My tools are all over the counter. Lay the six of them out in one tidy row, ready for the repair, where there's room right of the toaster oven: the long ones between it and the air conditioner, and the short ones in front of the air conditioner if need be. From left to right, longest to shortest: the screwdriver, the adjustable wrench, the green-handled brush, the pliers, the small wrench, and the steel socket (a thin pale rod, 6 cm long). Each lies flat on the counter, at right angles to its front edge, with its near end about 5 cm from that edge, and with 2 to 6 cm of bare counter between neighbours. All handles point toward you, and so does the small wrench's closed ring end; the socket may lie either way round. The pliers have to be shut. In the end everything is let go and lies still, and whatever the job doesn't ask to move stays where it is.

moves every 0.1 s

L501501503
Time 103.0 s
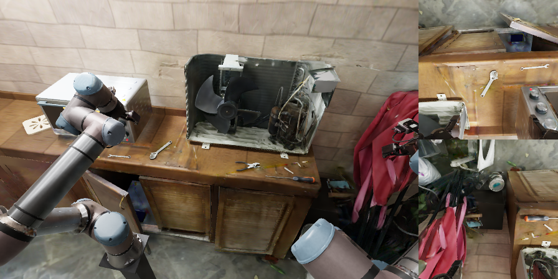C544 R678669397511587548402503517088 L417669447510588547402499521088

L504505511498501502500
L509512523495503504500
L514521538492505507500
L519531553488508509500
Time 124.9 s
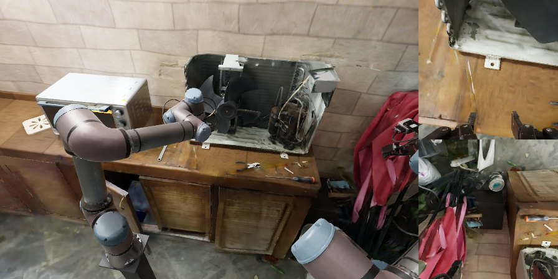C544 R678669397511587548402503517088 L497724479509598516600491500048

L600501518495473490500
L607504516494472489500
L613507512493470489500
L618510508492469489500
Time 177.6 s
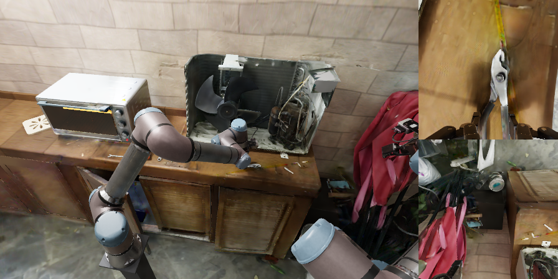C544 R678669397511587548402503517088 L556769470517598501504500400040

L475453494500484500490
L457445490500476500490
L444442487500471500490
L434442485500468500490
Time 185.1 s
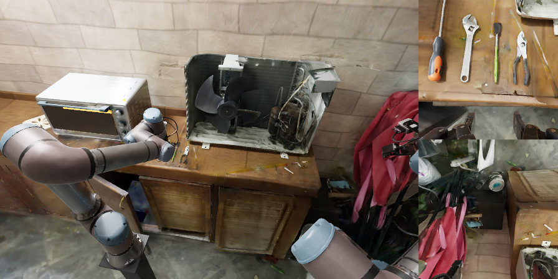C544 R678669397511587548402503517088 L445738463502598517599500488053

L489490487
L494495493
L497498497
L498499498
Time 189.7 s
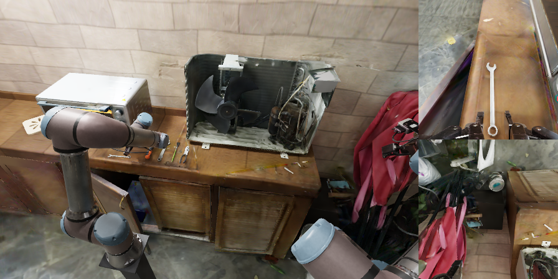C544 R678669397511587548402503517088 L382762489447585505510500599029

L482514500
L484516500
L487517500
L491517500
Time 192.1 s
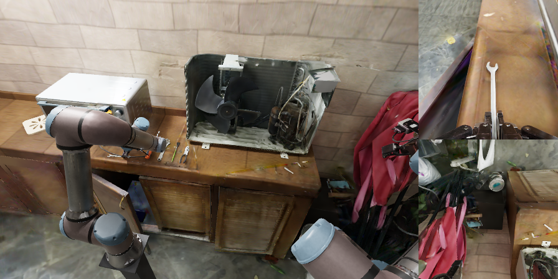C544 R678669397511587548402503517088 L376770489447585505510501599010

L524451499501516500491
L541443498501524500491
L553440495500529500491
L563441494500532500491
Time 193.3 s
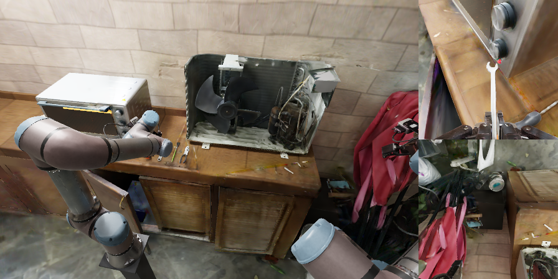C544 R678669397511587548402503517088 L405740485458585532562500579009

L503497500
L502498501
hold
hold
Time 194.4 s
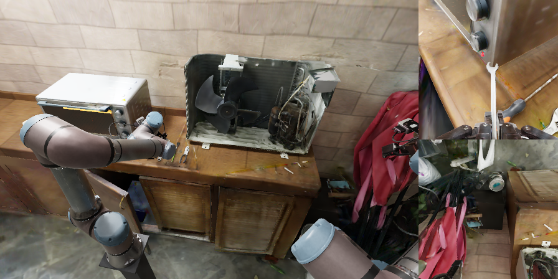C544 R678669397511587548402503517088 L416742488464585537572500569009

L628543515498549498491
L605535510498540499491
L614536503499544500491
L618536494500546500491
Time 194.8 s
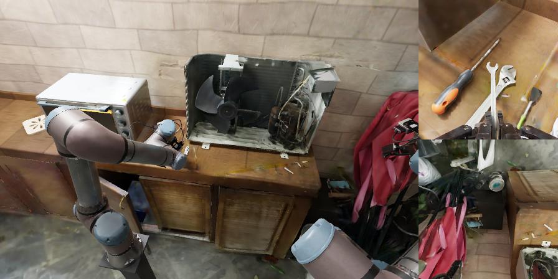C544 R678669397511587548402503517088 L444751490481586547592500539009

L625537487501550500491
L599529486502539500491
L593527482502538501491
L579523480503532501491
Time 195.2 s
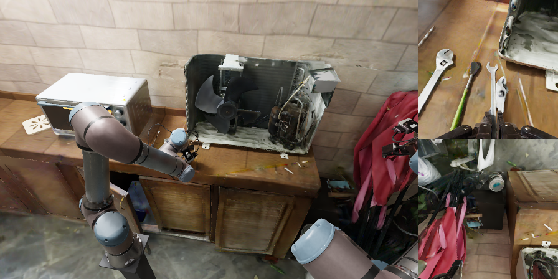C544 R678669397511587548402503517088 L468758487497586551600499507009

L564518482502526501491
L544513486502519501491
L526509490501511500491
L513505494500506500491
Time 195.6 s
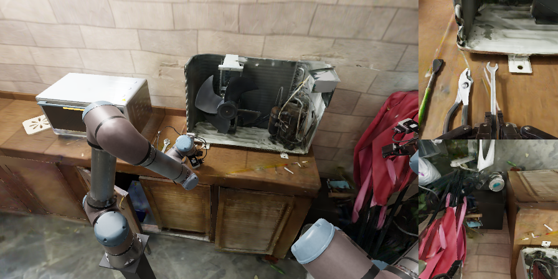C544 R678669397511587548402503517088 L482761483507585553599500486009

L506504496500503500491
L503503498
L501502498
L500502499
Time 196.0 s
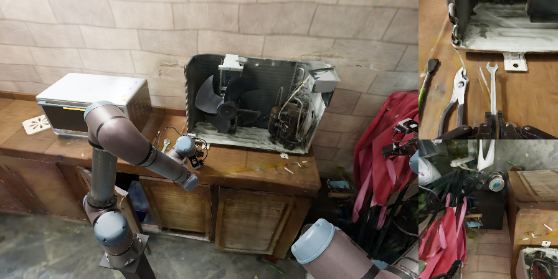C544 R678669397511587548402503517088 L484762482508585553599500484009

hold
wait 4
L500505501
L501511501
L501515501
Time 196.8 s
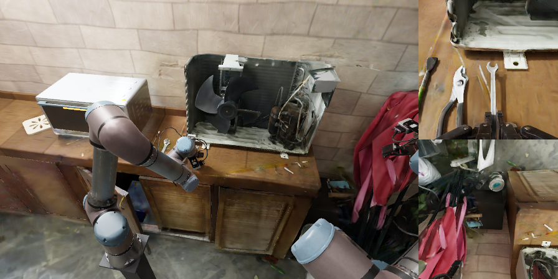C544 R678669397511587548402503517088 L484763482508585552599500484009

L501518501
L501518501
L501516501
L500513500
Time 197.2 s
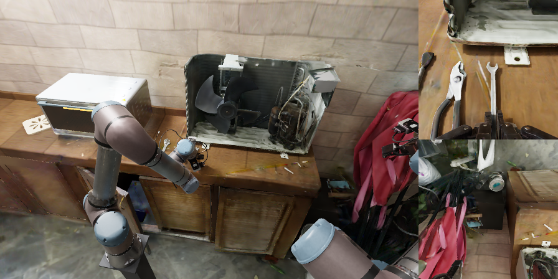C544 R678669397511587548402503517088 L484768482508585552599500484009

L500510500
L500507500500499500514
L500504500500499500514
L500502500500499500514
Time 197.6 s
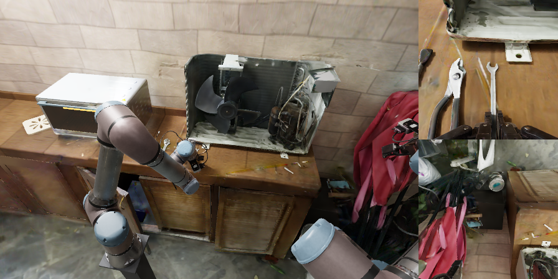C544 R678669397511587548402503517088 L484770482508585552599500485014

L500501500500500500514
L501500500500500500505
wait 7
L499491500
L499482500
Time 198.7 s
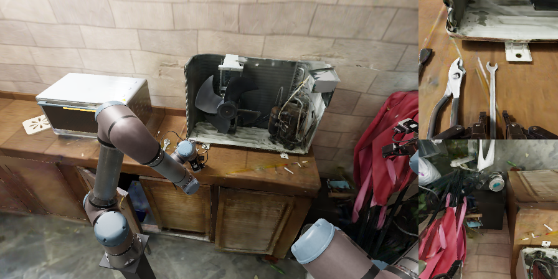C544 R678669397511587548402503517088 L484769482508585552599500485023

L487465492
L474451483
L459443473
L448440465
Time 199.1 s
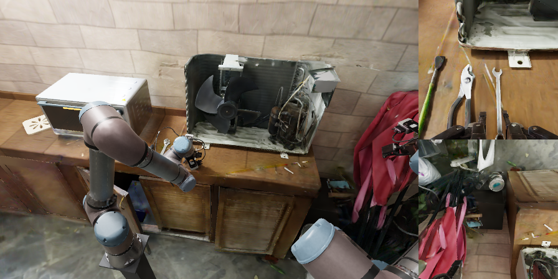C544 R678669397511587548402503517088 L479759479508585552599500485023

L441440460
L452455467
L450457466
L448457464
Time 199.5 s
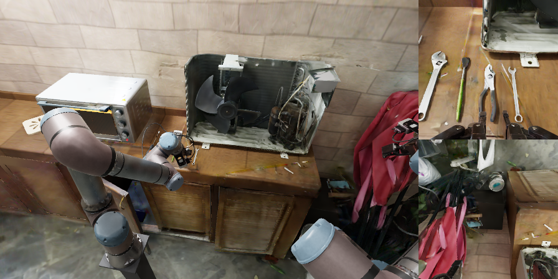C544 R678669397511587548402503517088 L468747472508585552599500485023

L442452460
L437449457
L450461466
L449460465
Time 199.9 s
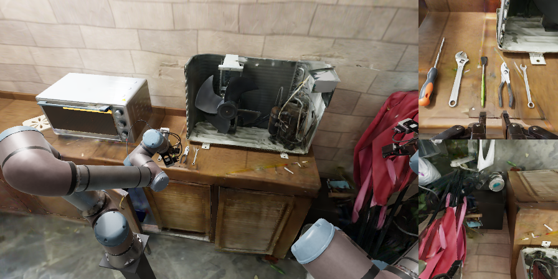C544 R678669397511587548402503517088 L452735463508585553599500485023

L452464467
L452464467
L464473475
L475482482
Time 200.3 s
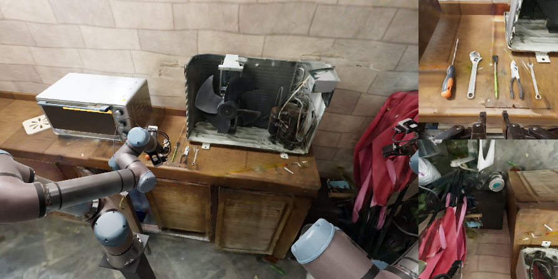C544 R678669397511587548402503517088 L442726456508585553599500485023

L486490490
L492496494
L496499497
L498500498
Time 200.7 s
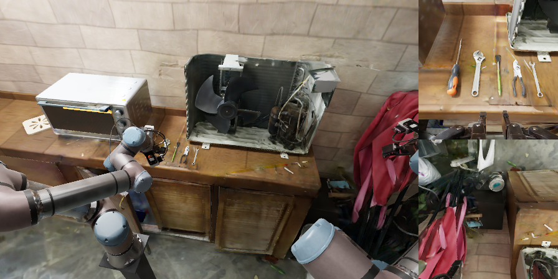C544 R678669397511587548402503517088 L439724454508585553599500485023

hold
hold
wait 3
R501502504500499500500
R502507514498496500500
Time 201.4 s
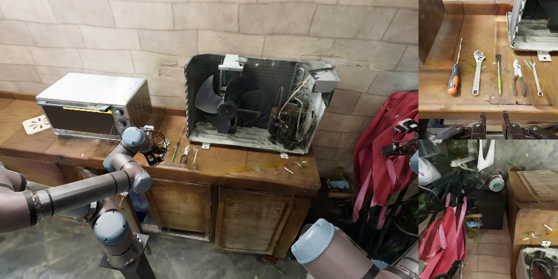C544 R679669397511587548402503517088 L439724454508585552599500485023

R503516530496491500500
R502529550494485501500
R497544572492478500500
R487563592490473500500
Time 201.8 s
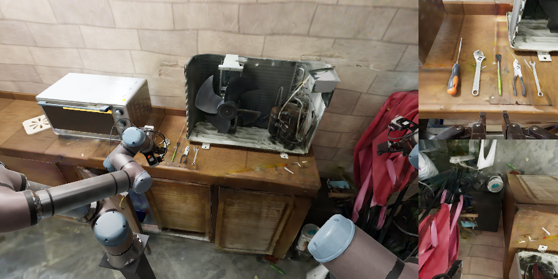C544 R679675408505589545400502506088 L439725454508585552599500485023

R470583608488468499500
R471570588491474499500
R453586594490472499500
R462565567493479499500
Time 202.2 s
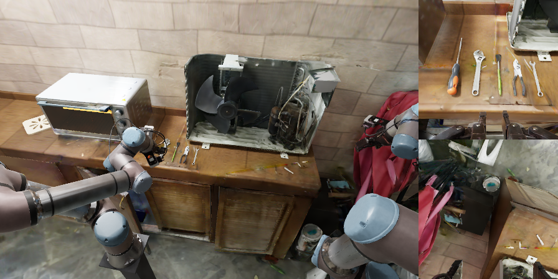C544 R675691428496592538401502485088 L439725454508585552599500485023

R442585575492475498500
R421606578490472497500
R432589563492477497500
R413607562491474496500
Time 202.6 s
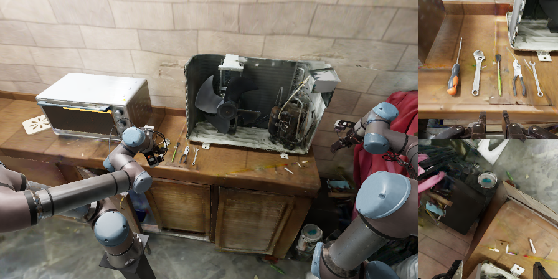C544 R659715449490595528407501462088 L439724454508585552599500485023

R433580542494481497500
R418594539493478496500
R408604533493477496500
R424584524494481497500
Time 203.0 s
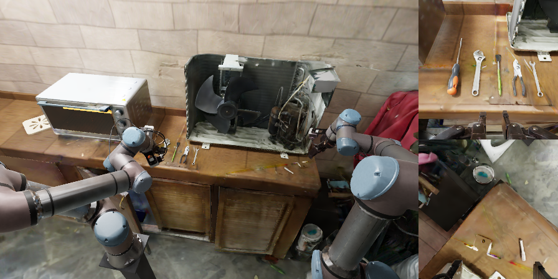C544 R641737460488597520416501446088 L439724454508585552599500485023

R421587518494481496500
R428579510495483497500
R441565506496486497500
R458546503498490498500
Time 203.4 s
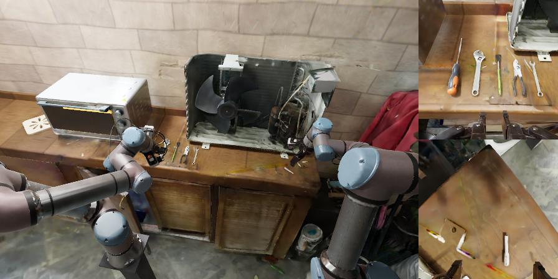C544 R624756464488598514424500435088 L439724454508585552599500485023

R474528501499494499500
R486515501500497499500
R493507501
R497504501
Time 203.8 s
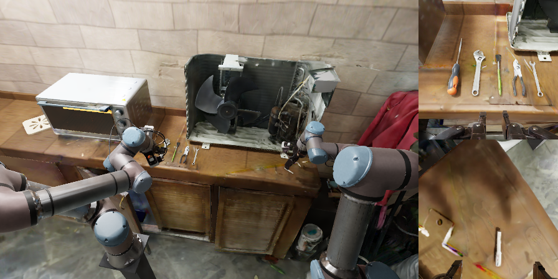C544 R619761464488598513427500432088 L439724454508585552599500485023

R499502500
hold
hold
hold
hold
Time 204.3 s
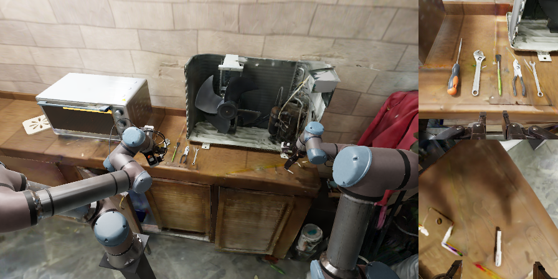C544 R619762464488598513427501432088 L439724454508585552599500485023

R500501499499500500460
R500502499499500500460
R500503498499500500460
R500503498
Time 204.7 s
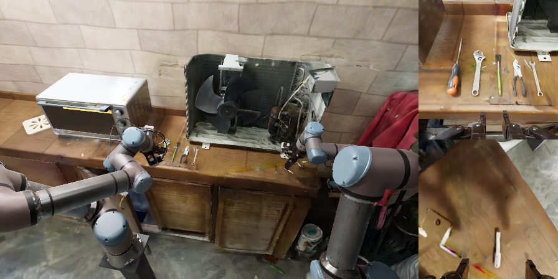C544 R619762464488599513427500432065 L439724454508585552599500485023

R500503498500500500460
R500503498500500500472
R500503498500500500482
R500503498500500500482
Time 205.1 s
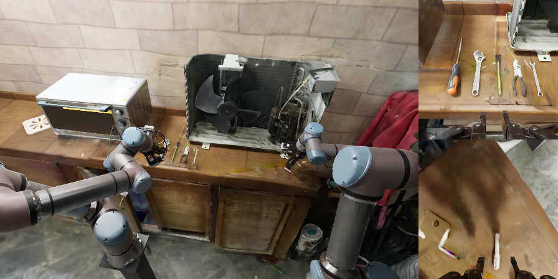C544 R619763463488599512427500432034 L439724454508585552599500485023

R500503498500500500495
R501503499
R501503499
R501503499
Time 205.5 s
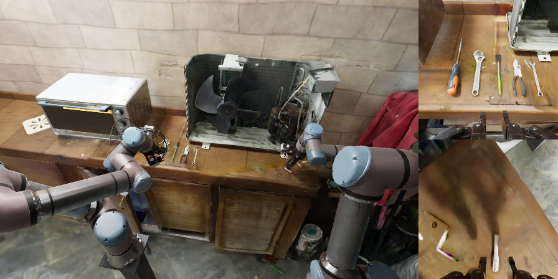C544 R619764463488599512427500432029 L439724454508585552599500485023

R501503499
R501503499
R500503499
R500503499
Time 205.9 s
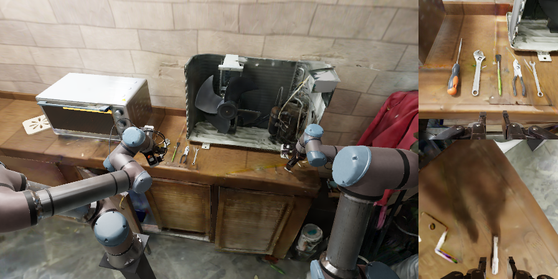C544 R619765462488599512427500432029 L439724454508585552599500485023

R500504499
R500504500
R500504500
R500504500
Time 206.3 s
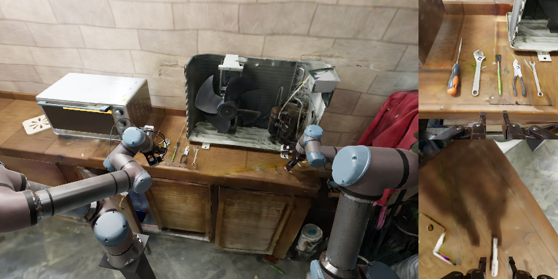C544 R619766462488599512427500432029 L439724454508585552599500485023

R501503500
R501503500
R501503500
R500503500
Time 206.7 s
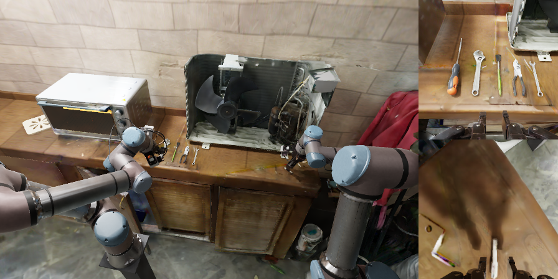C544 R619767462488599512427500432029 L439724454508585552599500485023

R500504500
R500504500
R500504500
R500503500
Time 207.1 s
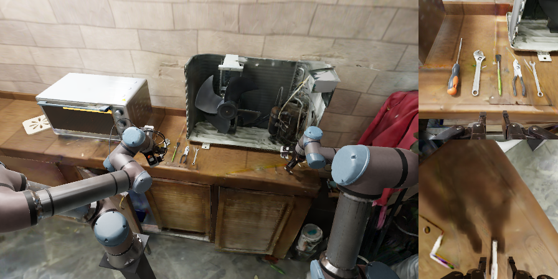C544 R619768462488599512427500432029 L439724454508585552599500485023

R500503500
R500503501
R501504501
R501504501
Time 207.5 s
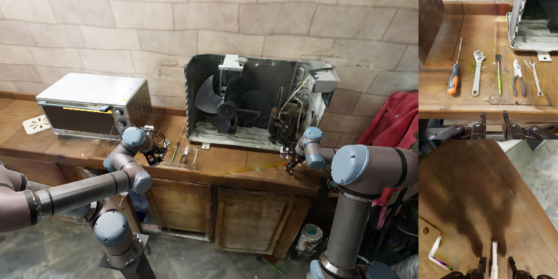C544 R619769462488599512427500432029 L439724454508585552599500485023

R500504501
R500503501
R500502501
R500502500
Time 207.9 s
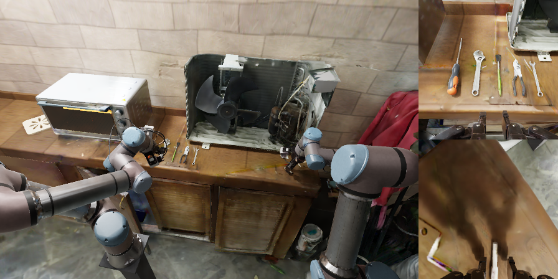C544 R619769462488599512427500432029 L439724454508585552599500485023

R500503500
R500503500
R500504500
R500504500
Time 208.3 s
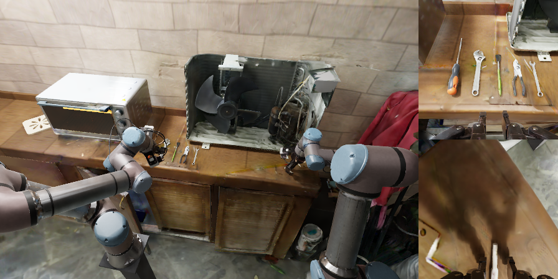C544 R619770462488599512427500432029 L439724454508585552599500485023

R500504501
R500504501
R500503501
R500503500
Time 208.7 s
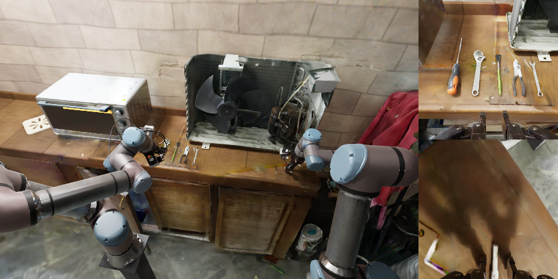C544 R619771462488599512427500432029 L439724454508585552599500485023

R500503500
R500504500
R500504500
R500500500
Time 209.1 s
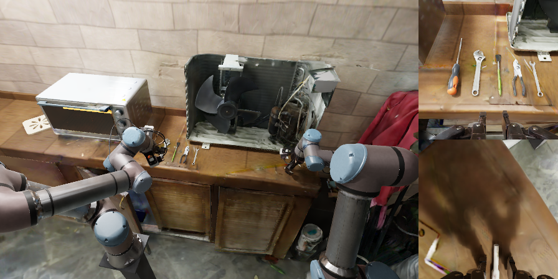C544 R619772462488598513427500432029 L439724454508585552599500485023

hold
R500499500
R500498499
R500497499
R500496500
R500495501
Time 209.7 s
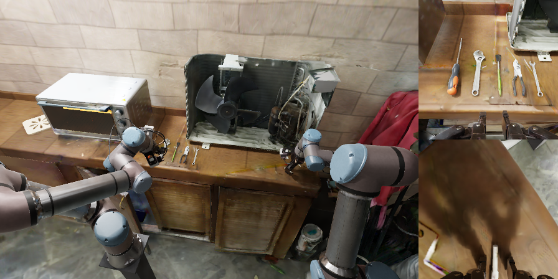C544 R619772462488599512427500432029 L439724454508585552599500485023

R500494502
R500495502
R500495502
R500496502
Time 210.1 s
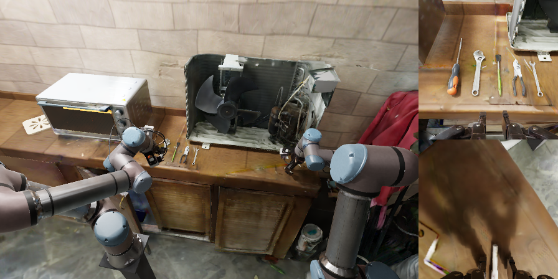C544 R619771462488599512427500432029 L439724454508585552599500485023

R500496502
R500496502501500500471
R500496501501500500471
R500489501501500500471
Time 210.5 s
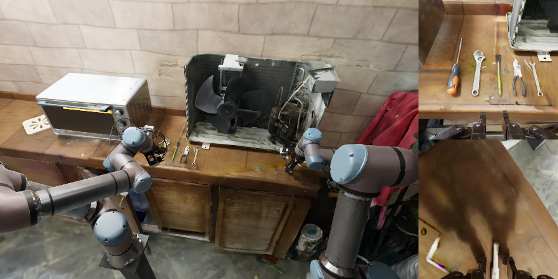C544 R619770462488599512427500432021 L439724454508585552599500485023

R501482501
R489467502501508500486
R477454503501516500493
R461447505501524500493
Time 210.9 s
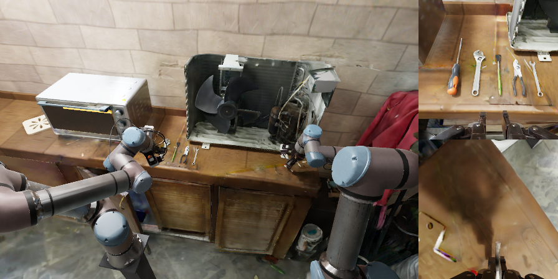C544 R616763463489598514423501436007 L439724454508585552599500485023

R448443506500529500493
R438443507500532500493
R432444508500533500493
R434449507500534500493
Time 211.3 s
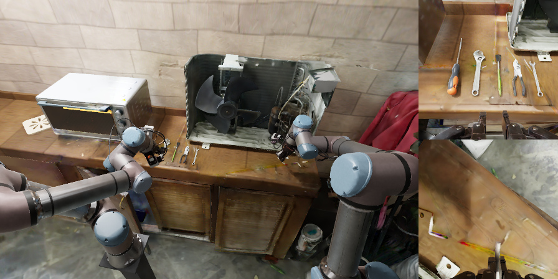C544 R603749465493598516410501457007 L439724454508585552599500485023

R437454507500534500493
R454467504500526500493
R470479503500518500493
R483491501500510500493
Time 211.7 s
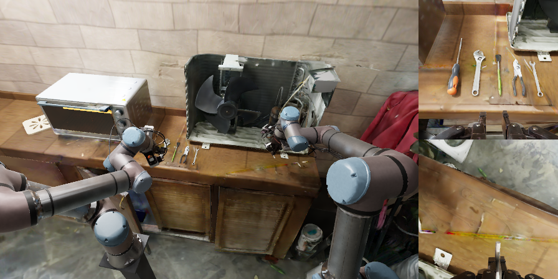C544 R591740467497598518402501478007 L439724454508585552599500485023

R492497500500505500493
R496501500
R498502500
R499503500
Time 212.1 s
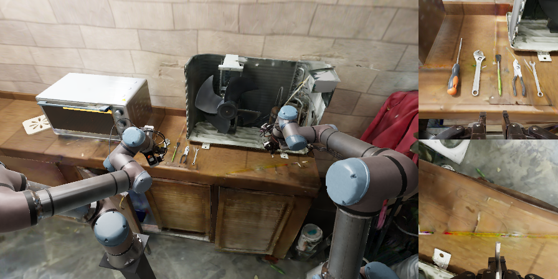C544 R589739467498598518402501482007 L439724454508585552599500485023

R500502500
hold
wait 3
R497500502
R487501508500501500493
